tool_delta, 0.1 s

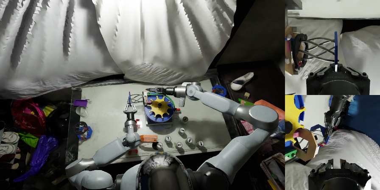R 31 947 531, -93 28 22, -34 -88 -33, 18. L -93 1046 527, -8 2 100, -100 0 -8, 6. Camera 1230, 0 89 46, 100 0 0

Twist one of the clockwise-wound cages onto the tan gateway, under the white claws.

R500500500500500500499 L500499500500500500494
